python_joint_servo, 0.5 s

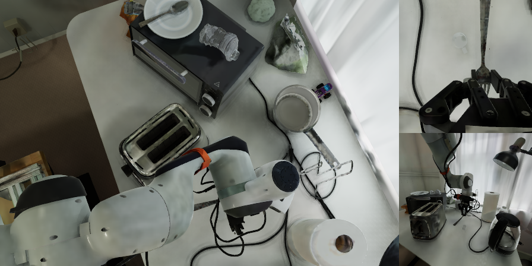R joints -14 35 5 -97 -4 122 2, 612 -103 96, -20 3 -98, 15 99 0, 26. Camera 475 -121 1256, 9 20 -98, 91 -41 0
arm.servo_j([-0.245, 0.613, 0.090, -1.694, -0.074, 2.133, 0.038])
arm.gripper.move(0.026)

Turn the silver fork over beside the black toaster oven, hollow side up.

arm.servo_j([-0.229, 0.370, 0.088, -1.665, 0.024, 1.891, 0.344])
arm.gripper.move(0.000)
